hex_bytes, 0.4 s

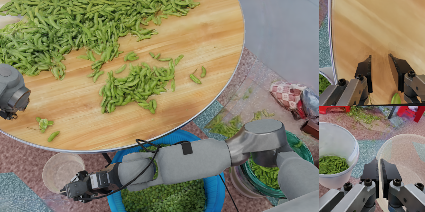R -306 892 159, -82 58 -5, -24 -27 93, 7. L -461 810 394, -31 93 19, 52 0 86, 22. Camera 830, 0 89 46, 100 0 0

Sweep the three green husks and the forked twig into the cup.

8148AC86E7BC7EC844FFF7EF7FB81A80880C808C7A
